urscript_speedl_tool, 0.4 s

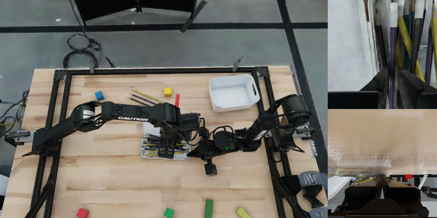R 99 1013 268, -87 49 -10, 11 0 -99, 0. L 17 998 328, 6 100 -1, -15 0 -99, 11. Camera 1035, 0 91 42, 100 1 0

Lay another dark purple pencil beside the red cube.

speedl(in_tool([-0.001, 0.000, 0.002, 0.00, 0.00, 0.00]), a=5) # right
rq_move(255) # right
speedl(in_tool([-0.001, 0.000, 0.006, 0.01, 0.00, 0.00]), a=5) # left
rq_move(255) # left
